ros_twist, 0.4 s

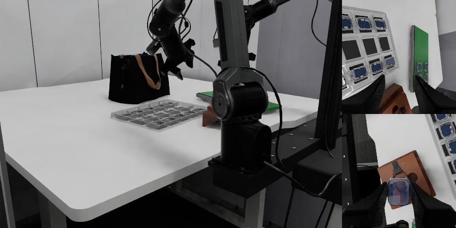R 243 2 140, -16 46 -87, 96 -14 -25, 36. L 388 65 164, 26 -68 -69, -16 -73 66, 46. Camera -343 810 302, 70 -66 -27, -68 -73 0

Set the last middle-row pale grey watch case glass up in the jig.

right_twist: {linear: {x: -0.023, y: 0.032, z: -0.077}, angular: {x: -0.07, y: -0.36, z: 0.68}}
right_gripper: {position: 0.031}
left_twist: {linear: {x: 0.001, y: 0.000, z: 0.005}, angular: {x: 0.00, y: -0.01, z: 0.00}}
left_gripper: {position: 0.046}
